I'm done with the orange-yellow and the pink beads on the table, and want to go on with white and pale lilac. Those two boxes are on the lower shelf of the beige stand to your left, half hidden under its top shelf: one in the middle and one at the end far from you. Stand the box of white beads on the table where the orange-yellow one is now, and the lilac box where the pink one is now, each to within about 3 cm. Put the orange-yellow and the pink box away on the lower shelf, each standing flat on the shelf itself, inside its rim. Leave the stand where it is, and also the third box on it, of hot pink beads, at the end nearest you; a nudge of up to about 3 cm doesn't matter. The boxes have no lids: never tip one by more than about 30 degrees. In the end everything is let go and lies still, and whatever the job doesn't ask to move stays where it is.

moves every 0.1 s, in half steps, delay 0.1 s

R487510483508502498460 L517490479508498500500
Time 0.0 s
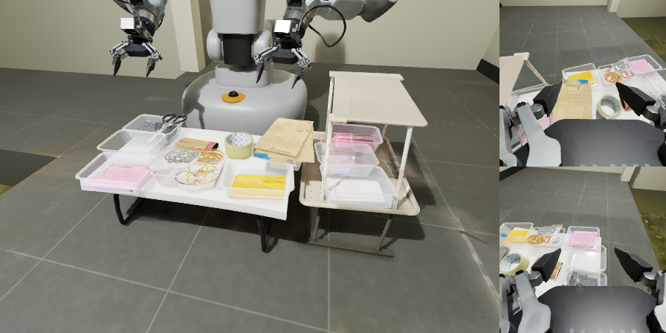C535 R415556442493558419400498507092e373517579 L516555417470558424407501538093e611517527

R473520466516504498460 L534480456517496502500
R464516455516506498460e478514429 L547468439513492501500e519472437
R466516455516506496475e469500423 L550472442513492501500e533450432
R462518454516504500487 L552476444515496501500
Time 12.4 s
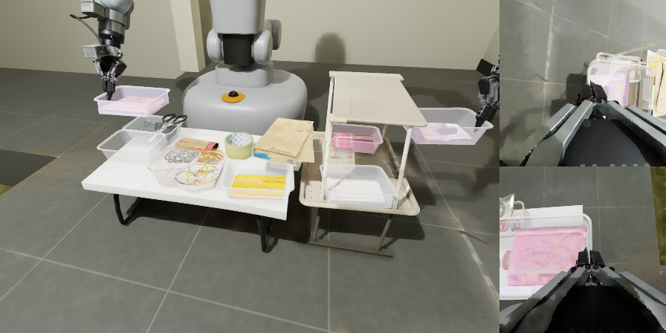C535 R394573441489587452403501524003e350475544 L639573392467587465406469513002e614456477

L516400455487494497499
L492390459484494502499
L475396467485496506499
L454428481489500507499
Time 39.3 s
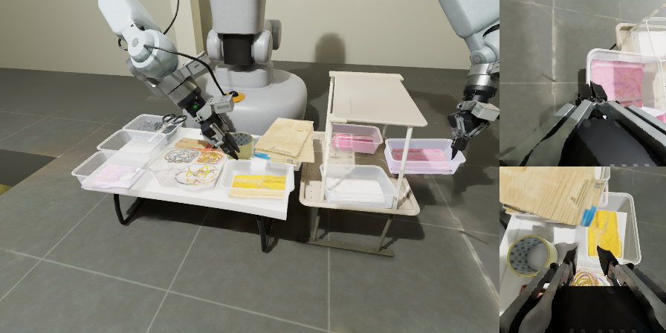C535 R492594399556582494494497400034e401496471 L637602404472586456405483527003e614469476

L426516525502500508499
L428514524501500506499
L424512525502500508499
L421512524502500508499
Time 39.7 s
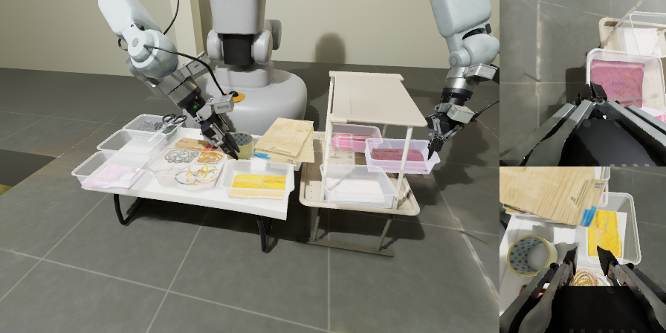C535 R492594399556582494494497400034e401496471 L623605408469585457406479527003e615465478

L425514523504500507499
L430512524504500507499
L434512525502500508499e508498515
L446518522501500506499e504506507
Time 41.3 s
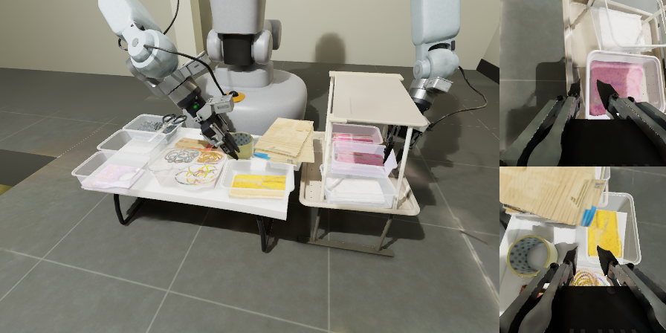C535 R492594399556582494494497400034e401496471 L604613414464583459407473526029e616465480

L541422517501492504500
L531440515501490504500
L493470479503484512526
L476482446504474516526
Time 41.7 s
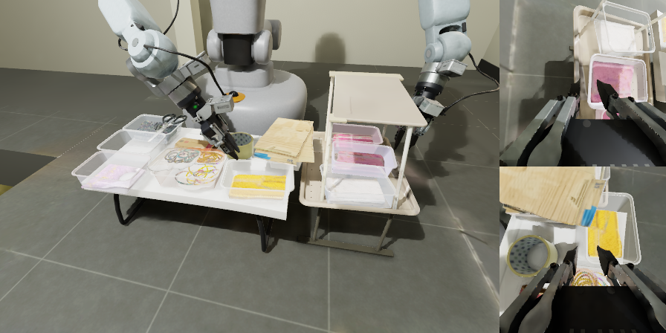C535 R492594399556582494494497400034e401496471 L609602415463583458407468519035e620461488

L476488430503474514519
L473496434504482509507
L474496438502488508500
L487500464501492504500
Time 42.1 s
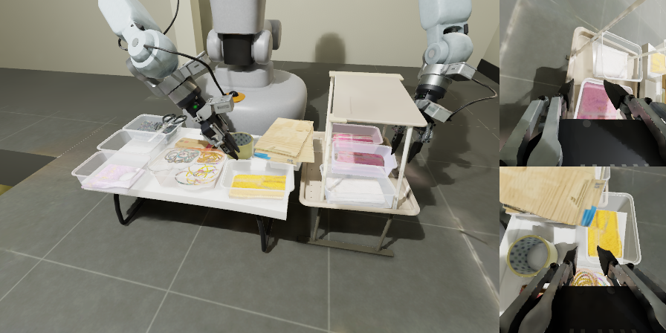C535 R492594399556582494494497400034e401496471 L603600401463581454408460504054e618462483

L491502473
L489504472
L486500468
L490502476
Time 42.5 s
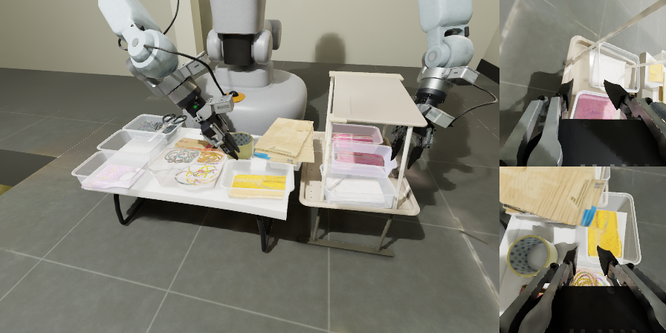C535 R492594399556582494494497400034e401496471 L601600397463581454409460503055e615463478

L494502483
L494500483
L494500485
L494502485500498500500
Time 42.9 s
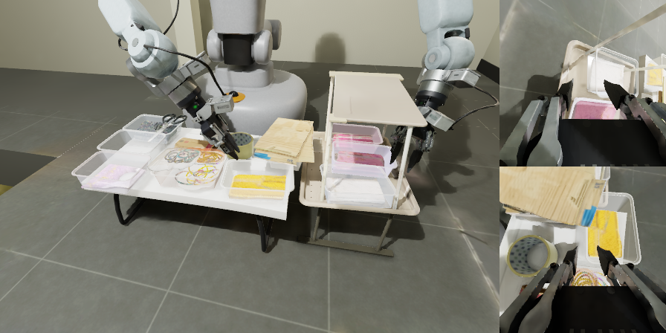C535 R492594399556582494494497400034e401496471 L599601393463581454409460503055e614463475

L494502485
L497502488
L498500492
hold
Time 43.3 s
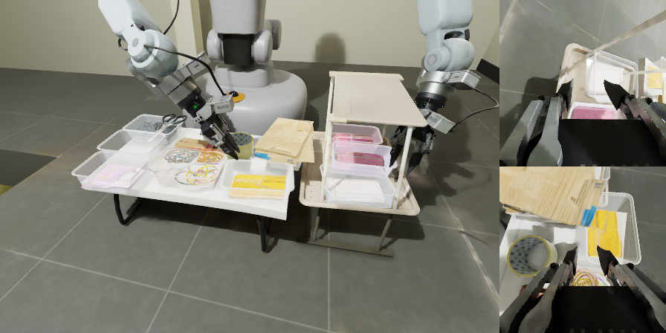C535 R492594399556582494494497400034e401496471 L598601391463581454409459502055e612464473

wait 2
L491520488500498502500
L482540476
L477550473
L483548471500500502500
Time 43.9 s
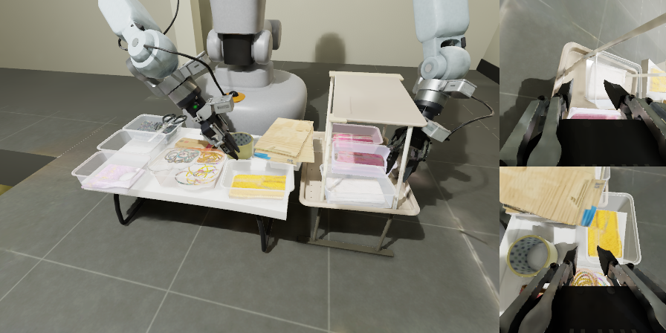C535 R492594399556582494494497400034e401496471 L595606388463580454409458501055e609468468

L488538478
L493528481
L502514493499500496472
L509504502499502494472
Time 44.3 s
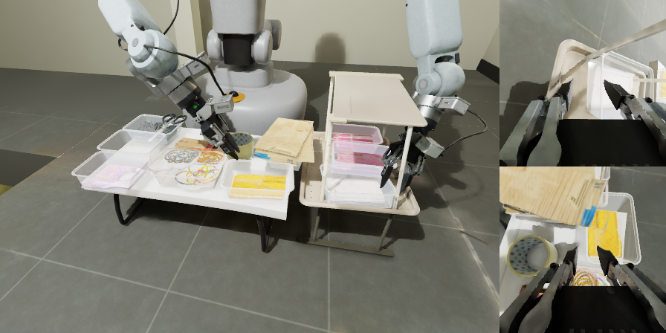C535 R492594399556582494494497400034e401496471 L592613384463580454409458500052e603474462

L514500507500502494478
L519502512502502491492e497488495
R514520499 L525504517501502489500e497486495
R526540496498500500500 L520504516501502489500
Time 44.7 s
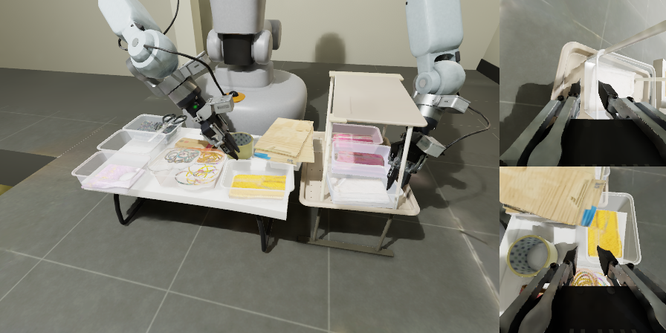C535 R492595399556582494493497400034e402497470 L595613384466582454407463502028e603473461

R537552499496498501500 L516504515500502492500
R534552498 L516502513500504492500
R526542498e537536501 L521504511500504494485
R520532497e530530503 L524502504500504494485
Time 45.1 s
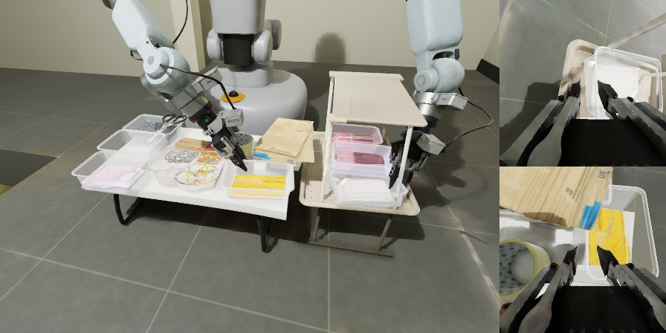C535 R498604398556583493494495400034e408501470 L597613386469584455406467505026e603471461

R514514499500502500465 L519502503501502496477
R508502498500500500465 L511502503501500498484
R504498499500498500475 L505502503500500498491
R506496499500498498494
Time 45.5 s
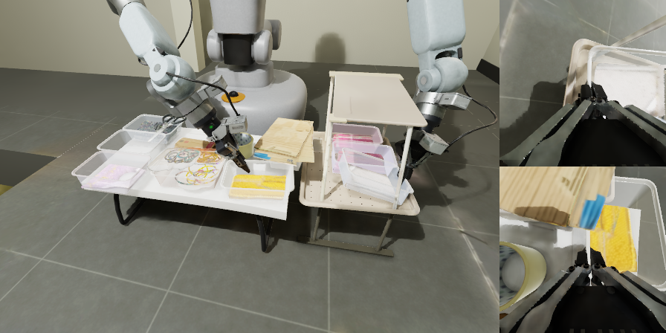C535 R499607398556583493494496400002e411505470 L600613386471584455405470506002e603471461

R506496499
R504498499
R504498499
R504496484500506500498 L505492503500506500499
R505494472500512500498 L510482506500512500499
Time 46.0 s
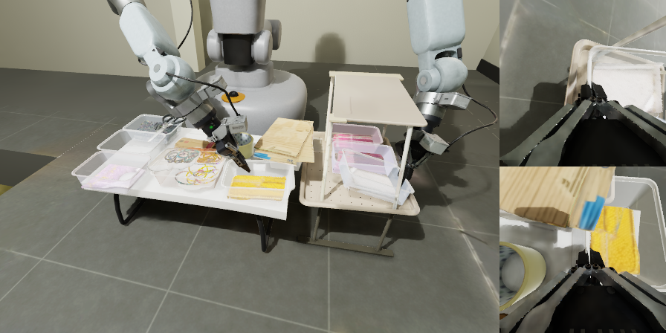C535 R500607397556583492493495400002e412505470 L599613387470584456405470508002e603470462

R503494464498514500498 L520460499499506494499
R502496465500514500498 L525444494499500488499
R501492473500514500498 L514432497498500490499
R502486477500512500498 L508428500498500492499
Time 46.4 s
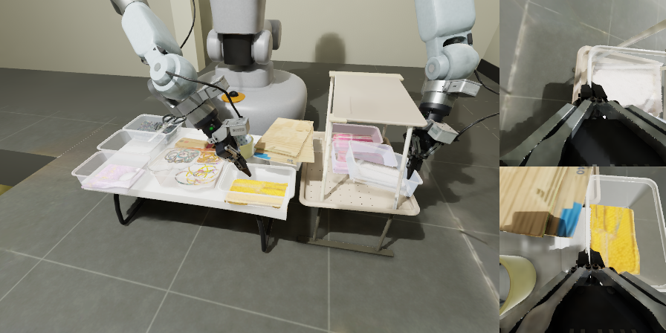C535 R500605390554583486483495402002e414505469 L604603386474586456403476511002e606462466

R503484487500506498498 L511442503498498492499
R501446489 L526434504498500492499
R500408494 L548422511500500490499
R498378492 L570422507497498488499
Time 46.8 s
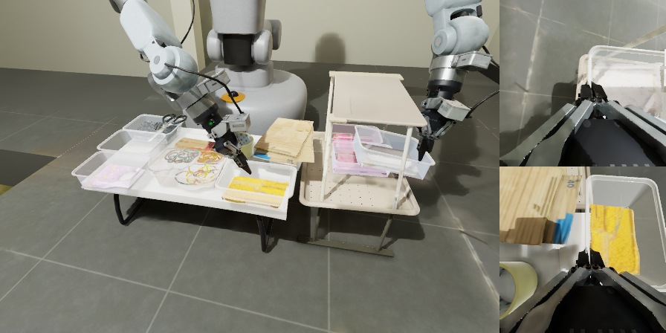C535 R500599389554583485480495402002e412503469 L609591388479587456402482511002e610453472

R498376499e452454499 L568434508497500488499
R474414513e445470512 L543464506499500494499
R454444522 L513488501e508498517
R435478530 Le507504511
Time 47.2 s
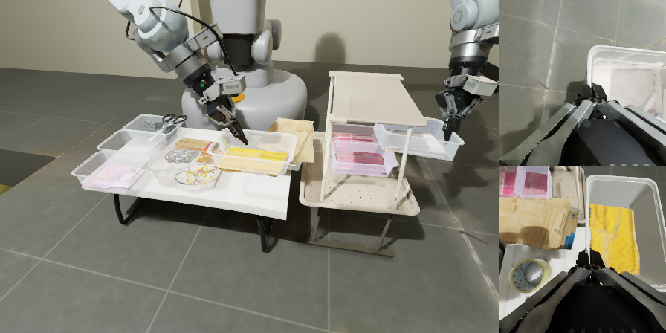C535 R495578390554583484480495402002e400494471 L619581390485588456401488511002e613446480

R437484530 L501496496
R437488530 L500494494
R434490531 L501496496
R435492529
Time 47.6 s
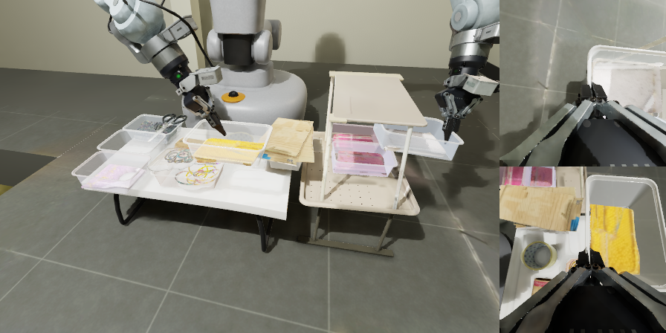C535 R482576396554582484480495402002e388492477 L619581390484588455401488511002e614446481

R435492530
R435490530
R433490529e451474537
R435492529e455474536
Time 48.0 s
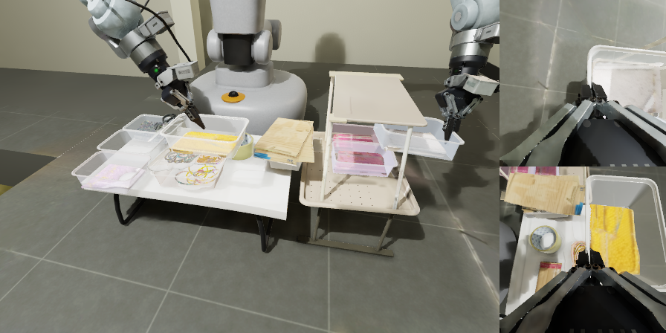C535 R469575402555582485480495402002e378489484 L619581389485588455401488511002e614446481

R440492525
R450494523
R460494520
R476496512
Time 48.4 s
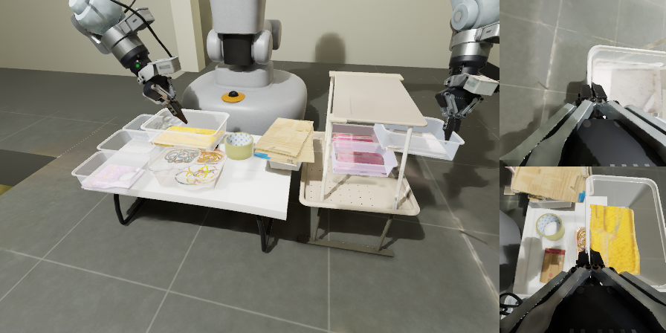C535 R459574406554582484480495402002e372486490 L619581389485588455401488511002e614446481

R480498509
R480496509
R475498508
R481496507
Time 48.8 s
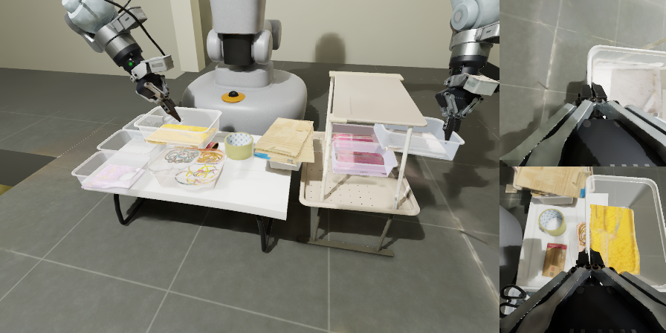C535 R455573408554582484480495402002e369485493 L619581389485588455401488511002e614446481

R485498508
R485498506
R485498506
R485498506
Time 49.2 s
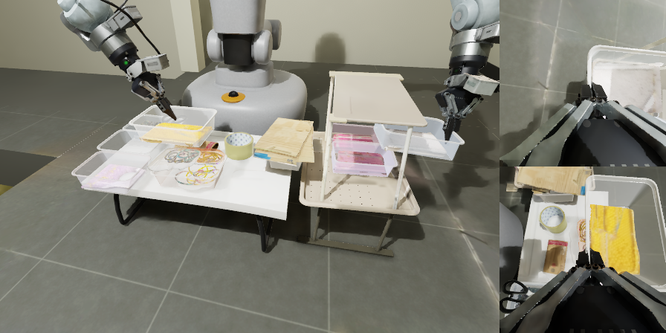C535 R452573409554582484480495402002e367484495 L619581389485588455401488511002e614446481

R491498504
R495498503
hold
hold
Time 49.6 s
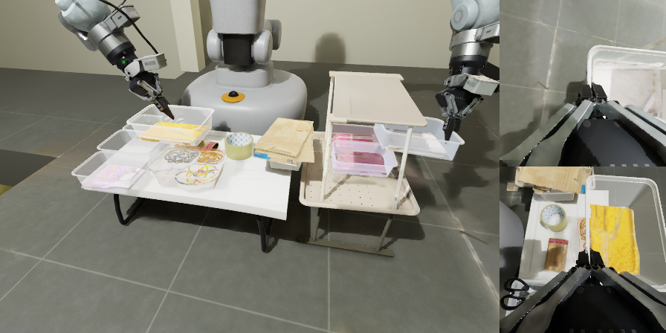C535 R451573410554582484480495402002e367484496 L619581389485588455401488511002e614446481

hold
L526492498501498496499
L552484495500496494499
L570478493500496492499
L573480496500496492499
L571480495500496492499
